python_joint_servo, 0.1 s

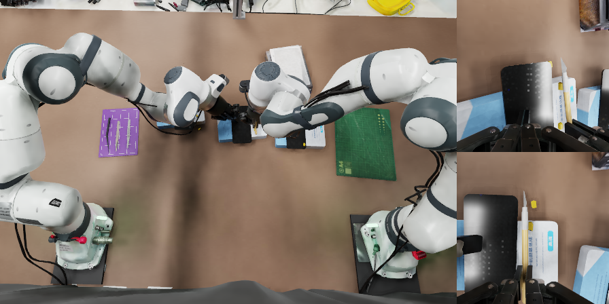R joints 31 28 20 -118 -17 145 54, 380 -64 61, 3 1 -100, 12 -99 -1, 7. L joints -6 42 -42 -125 -10 180 -25, 409 12 45, 1 -57 -82, 0 -82 57, 1. Camera -150 25 1118, 36 1 -93, 3 -100 0
right.servo_j([0.540, 0.486, 0.346, -2.054, -0.296, 2.526, 0.943])
right.gripper.move(0.007)
left.servo_j([-0.104, 0.739, -0.738, -2.174, -0.168, 3.147, -0.435])
left.gripper.move(0.001)

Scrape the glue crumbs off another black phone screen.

right.servo_j([0.558, 0.449, 0.332, -2.078, -0.271, 2.514, 0.958])
right.gripper.move(0.000)
left.servo_j([-0.099, 0.763, -0.743, -2.164, -0.166, 3.147, -0.429])
left.gripper.move(0.000)
